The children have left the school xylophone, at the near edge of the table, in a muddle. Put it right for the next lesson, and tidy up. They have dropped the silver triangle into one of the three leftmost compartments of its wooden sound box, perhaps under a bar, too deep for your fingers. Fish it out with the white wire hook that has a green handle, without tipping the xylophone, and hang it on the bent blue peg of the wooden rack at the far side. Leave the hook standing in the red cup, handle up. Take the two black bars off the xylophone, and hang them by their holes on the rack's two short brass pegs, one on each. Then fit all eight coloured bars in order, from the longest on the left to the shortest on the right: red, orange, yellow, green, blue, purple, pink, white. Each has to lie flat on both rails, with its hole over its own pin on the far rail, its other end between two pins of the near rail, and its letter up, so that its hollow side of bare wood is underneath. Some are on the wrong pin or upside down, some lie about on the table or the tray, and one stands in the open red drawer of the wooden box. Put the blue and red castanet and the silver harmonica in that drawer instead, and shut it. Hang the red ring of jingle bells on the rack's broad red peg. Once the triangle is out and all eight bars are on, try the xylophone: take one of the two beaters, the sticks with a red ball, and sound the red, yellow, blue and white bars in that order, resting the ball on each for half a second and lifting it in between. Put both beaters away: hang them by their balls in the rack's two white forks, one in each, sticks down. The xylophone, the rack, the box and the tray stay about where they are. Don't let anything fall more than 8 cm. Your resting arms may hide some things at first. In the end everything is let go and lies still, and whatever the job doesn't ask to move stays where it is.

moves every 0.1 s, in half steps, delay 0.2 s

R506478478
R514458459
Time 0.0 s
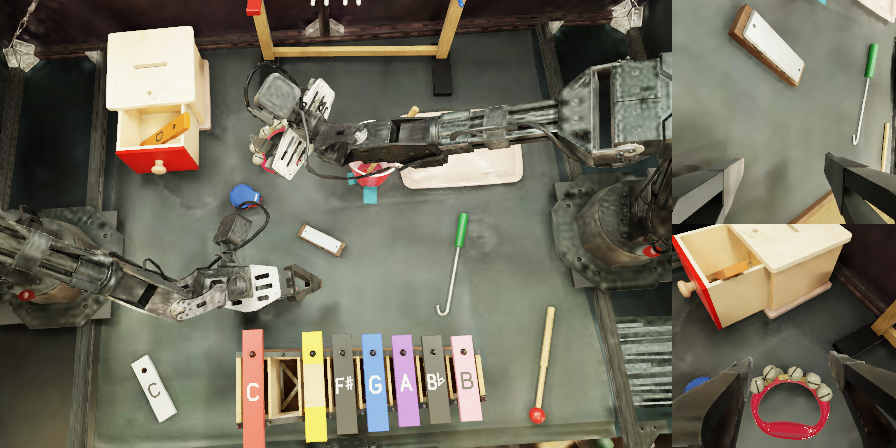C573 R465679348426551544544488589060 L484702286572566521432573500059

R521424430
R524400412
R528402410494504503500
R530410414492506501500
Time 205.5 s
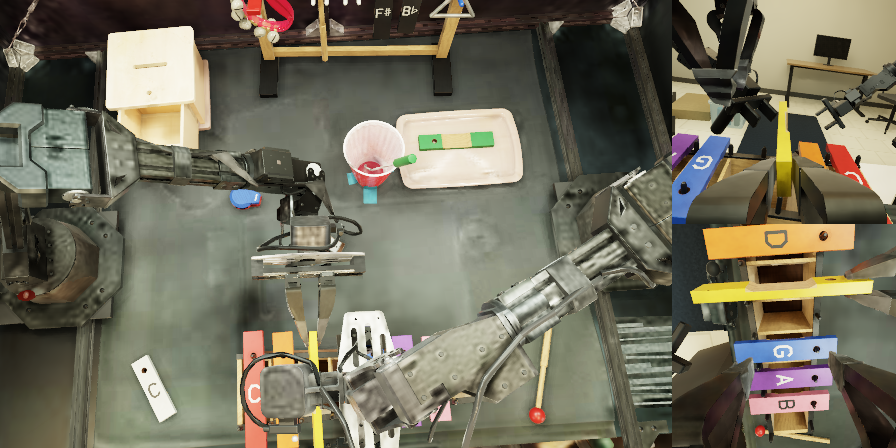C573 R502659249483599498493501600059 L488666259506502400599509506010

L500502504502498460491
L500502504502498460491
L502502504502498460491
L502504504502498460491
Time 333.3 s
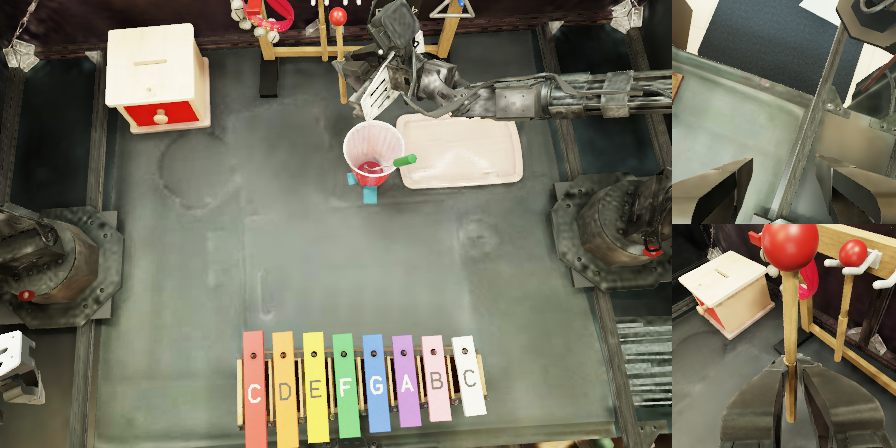C573 R496663365422535551558511581008 L403656240516590461592501540045

R522532526496516500494
R516524524498512500494
R514520523498508498494
R512516523498508498494
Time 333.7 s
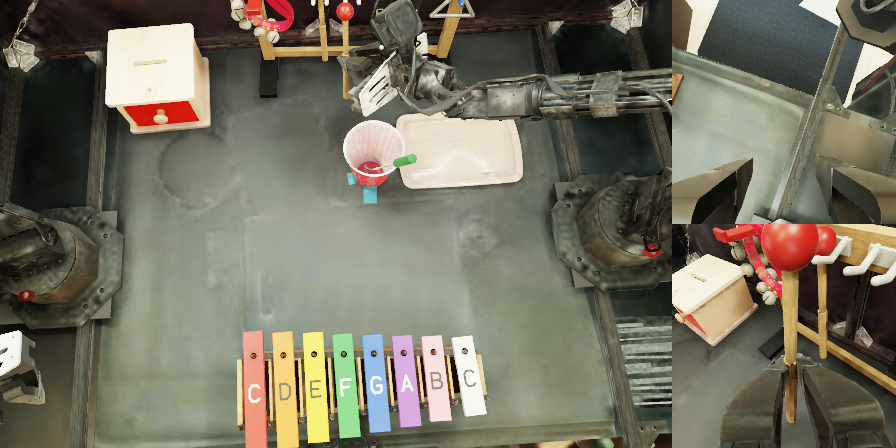C573 R497667369426535558565513575008 L403656240516590461592501540045

R512512521498506500494
R510508521498506500494
R508506523498506500494
R504506516
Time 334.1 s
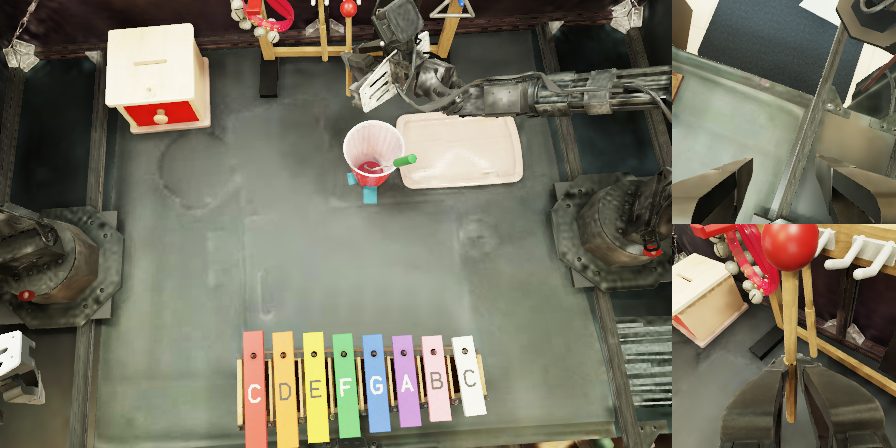C573 R499669372428536559567513573008 L403656240516590461592501540045

R503504510
R503502506
R504502504
R504502504
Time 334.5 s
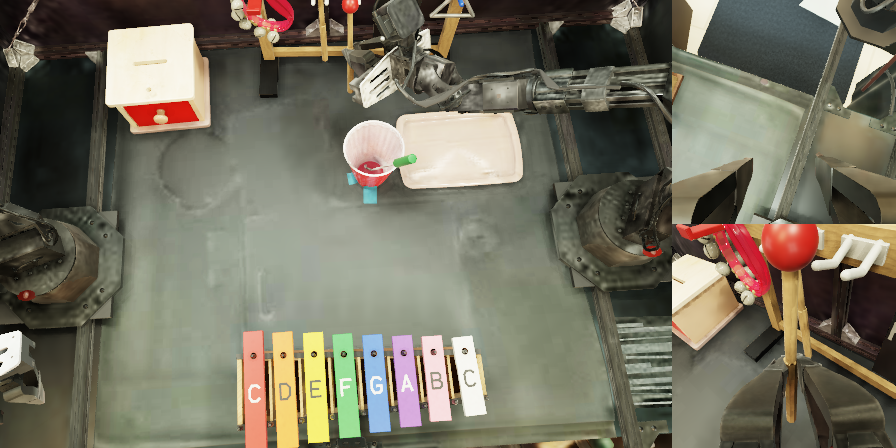C573 R499669374429537560568514572008 L403656240516590461592501540045

R504502504
R504502504
hold
hold
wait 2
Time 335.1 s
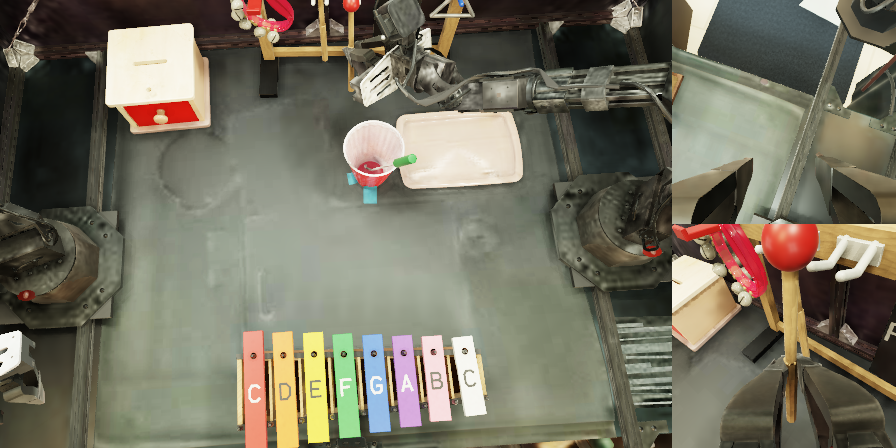C573 R500669374430537561569514571008 L403656240516590461592501540045

R501500506
R503502512
R504502520
R504500524
R501500528
R499500532
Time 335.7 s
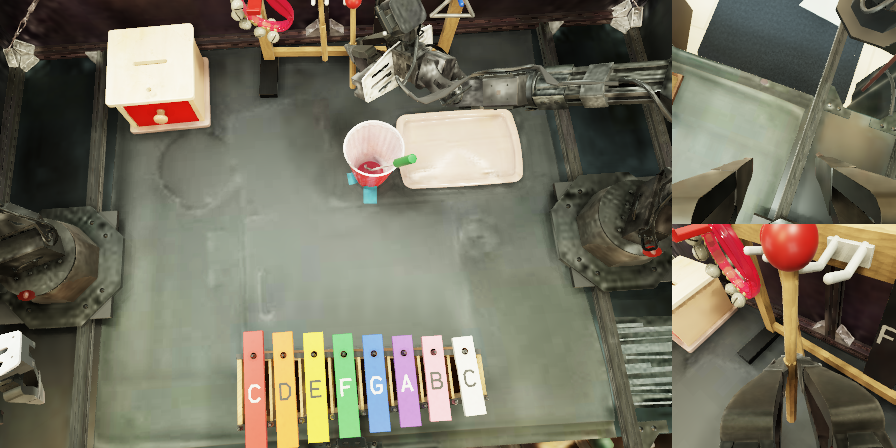C573 R500670377430537561569514571008 L403656240516590461592501540045

R497502532
R497502530
R498500522
R497506516
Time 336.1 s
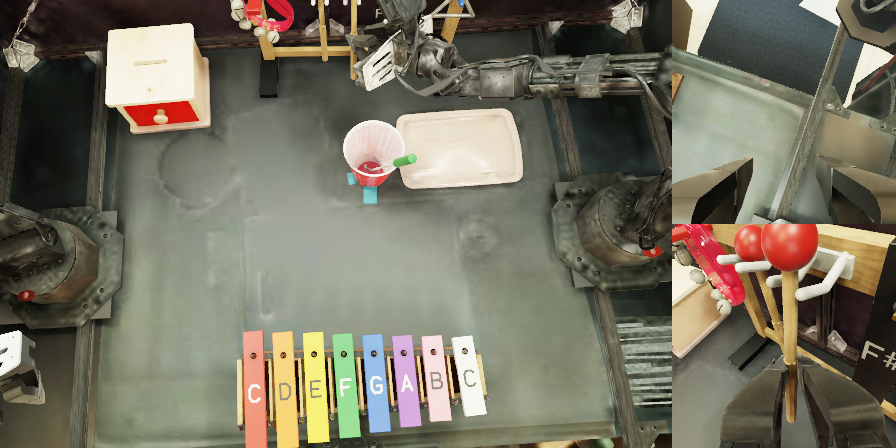C573 R501671382430537561569514571008 L403656240516590461592501540045

R497508512
R495508510
R495504508
R495504506
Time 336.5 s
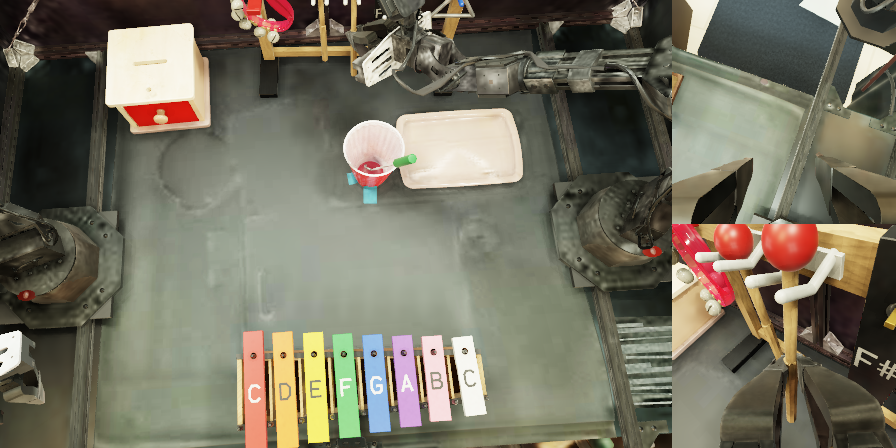C573 R501673384430538561569514571008 L403656240516590461592501540045

R498506504
R498508502
R498506502
hold
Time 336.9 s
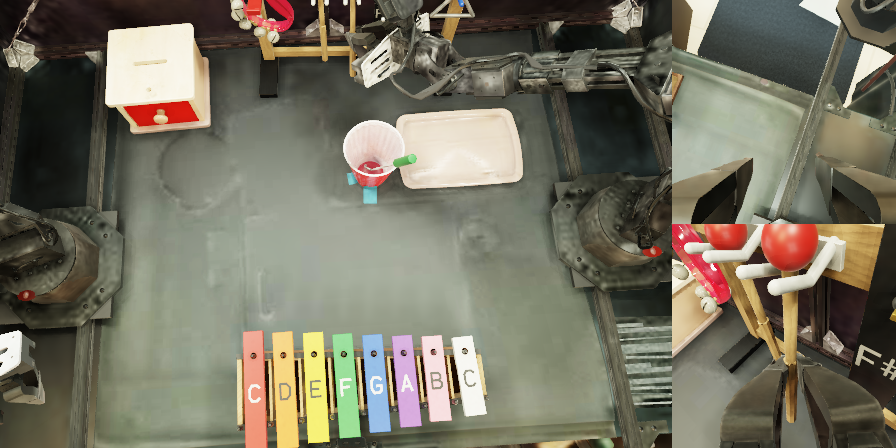C573 R500675385430537561569514571008 L403656240516590461592501540045

hold
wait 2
R500496500500500500520
R500496500500500500520
R500498500500500500515
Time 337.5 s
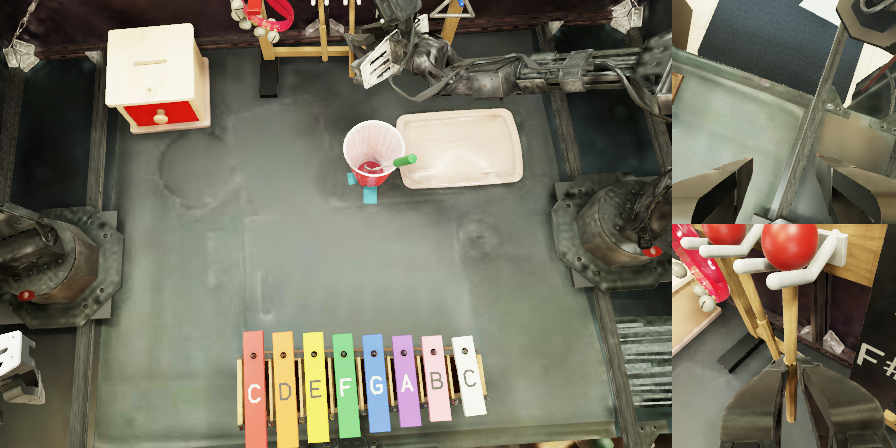C573 R500675385430537561569514571009 L403656240516590461592501540045

hold
hold
hold
hold
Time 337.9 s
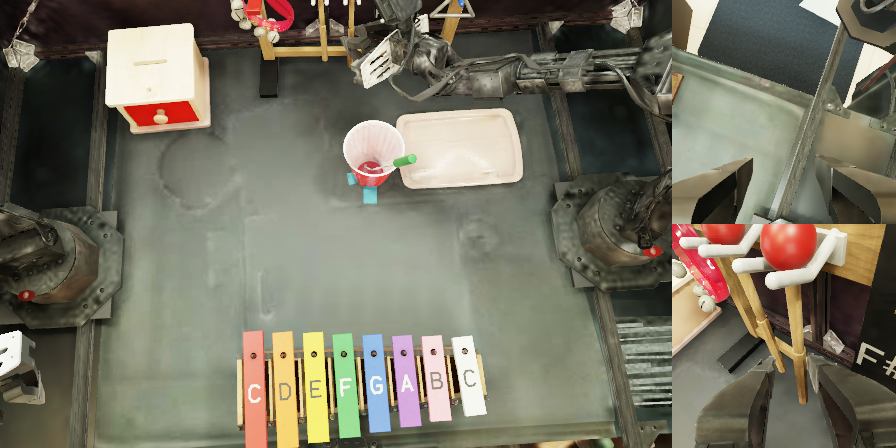C573 R500676385430537561569514571026 L403656240516590461592501540045

R513492489 L500502502502500500515
R524486478 L500500502500498500514
R533478465 L500500500500498500508
R534476455502498500500
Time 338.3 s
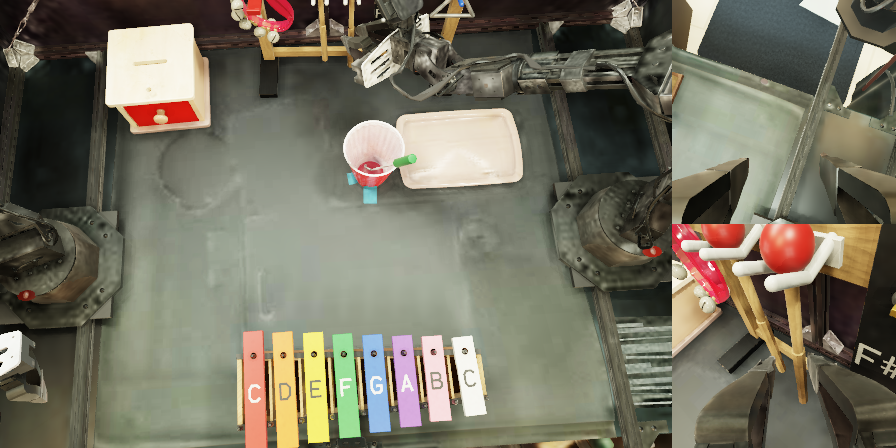C573 R501675385430537561569514571026 L403656240516591461592501540055

R513464445504492504508
R489454441503488506508
R477452440505488507505
R473450441503488506509
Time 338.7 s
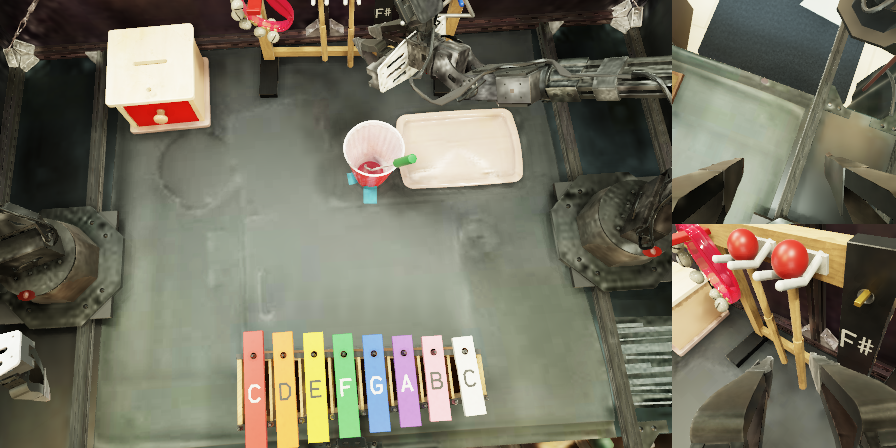C573 R505668379428534561568515572031 L403656240516591461592501540059

R469444443503488508509
R465440445503488508505
R471438441503486510507
R478440434501486508506
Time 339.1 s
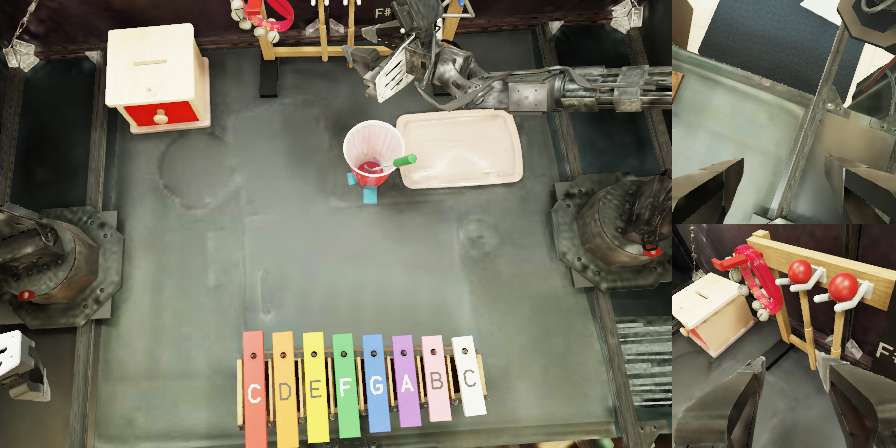C573 R501659370423530557563515576041 L403656240516591461592501540059

R499460444502488504507
R514480453500492502500
R536508479498500496506
R547526496497504492505
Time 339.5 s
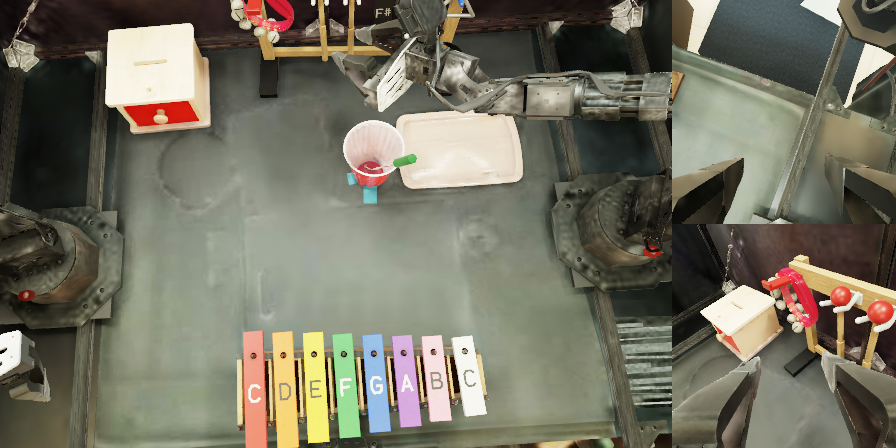C573 R499649361418525552557517581050 L403656240516591461592501540059

R555538517495508487508
R552540529495512487506
R547540532493512487500
R538536528495510489500
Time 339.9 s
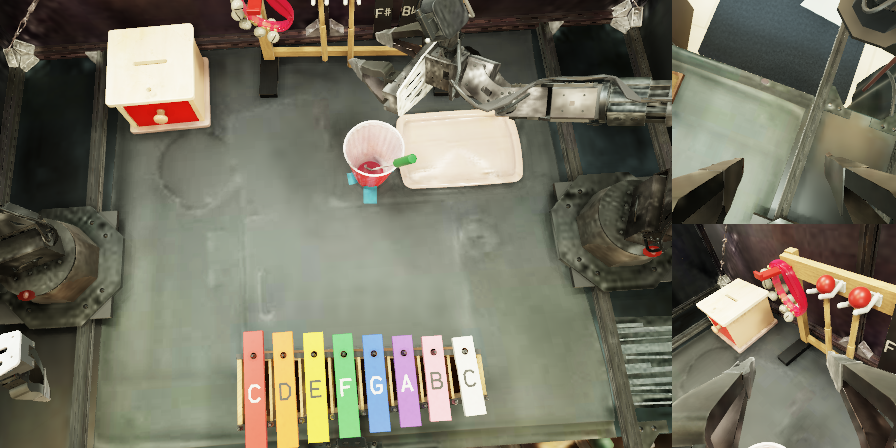C573 R506651361421528554559516579058 L403656240516591461592501540059

R532532521495508491500
R519526510497504494500
R517522508497504494500
R515522507499504494500
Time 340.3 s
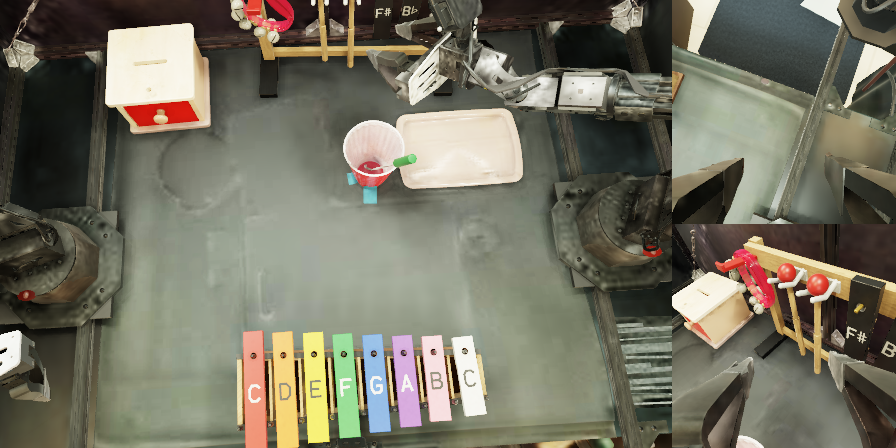C573 R512654367426532558565515574059 L403656240516591461592501540059

R517524508497504494500
R517524510497502494500
R515522507499502494500
R515524507499502494500
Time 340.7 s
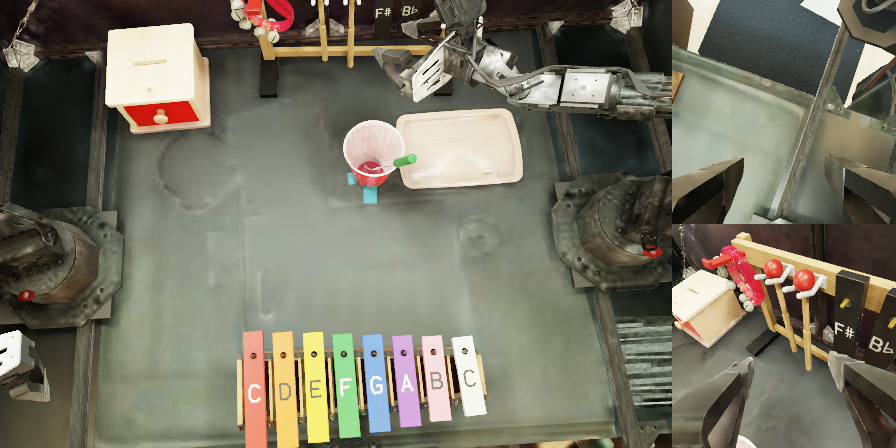C573 R515655368427534560567515573059 L403656240516591461592501540059

R514524505499504494500
R510520503
R506516501
R504516498
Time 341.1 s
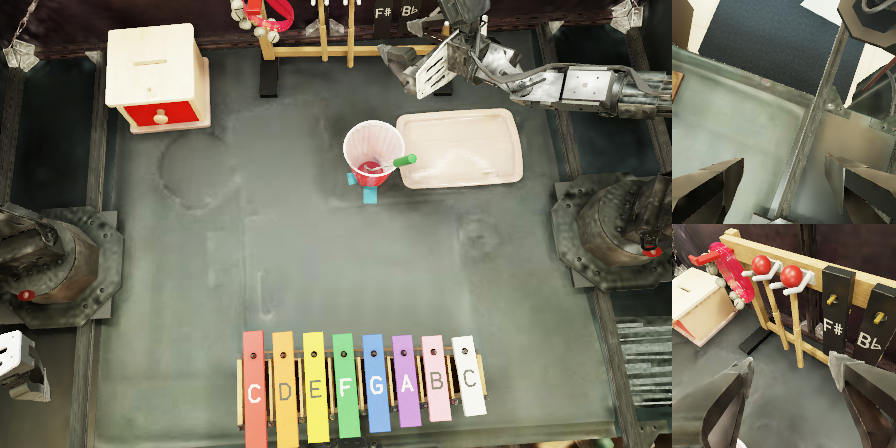C573 R517656370429535561569514571059 L403656240516591461592501540059

R504516498
R504516498
R504516498
R502514498
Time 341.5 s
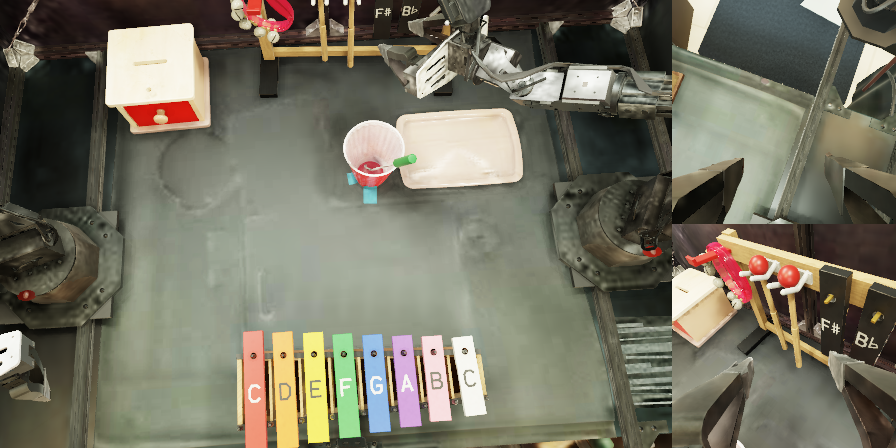C573 R517657370430535562569514571059 L403656240516591461592501540059

R500510498
R500506500
R500504500
hold
